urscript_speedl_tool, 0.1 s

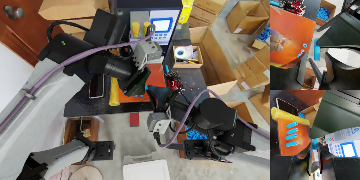R 53 389 167, -85 15 50, 14 -86 49, 13. L 22 383 180, 75 66 7, 30 -24 -92, 44. Camera 642, 1 92 40, 100 -1 0

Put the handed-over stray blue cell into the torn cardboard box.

speedl(in_tool([0.000, 0.000, 0.000, 0.00, 0.00, 0.00]), a=5) # right
rq_move(255) # right
speedl(in_tool([0.000, 0.000, 0.000, 0.00, 0.00, 0.00]), a=5) # left
rq_move(138) # left
